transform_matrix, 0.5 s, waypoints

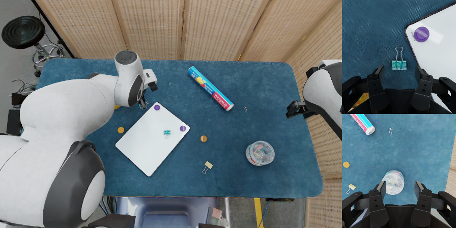R 513 -402 291, 0 0 -100, 13 -99 0, 50. L 612 185 56, 0 0 -100, -85 -52 0, 54. Camera 245 5 861, 37 3 -93, 10 -99 1
right matrix: 0.992 0.126 -0.004 0.513 0.126 -0.992 0.000 -0.402 -0.004 0.000 -1.000 0.291; gripper: 0.050
left matrix: 0.521 -0.854 -0.003 0.612 -0.854 -0.521 0.005 0.185 -0.006 0.000 -1.000 0.056; gripper: 0.054

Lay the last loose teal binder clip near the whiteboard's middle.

right matrix: 0.992 0.127 -0.004 0.513 0.127 -0.992 0.000 -0.401 -0.004 -0.001 -1.000 0.291
left matrix: 0.518 -0.856 -0.003 0.614 -0.856 -0.518 0.004 0.185 -0.005 0.000 -1.000 0.054
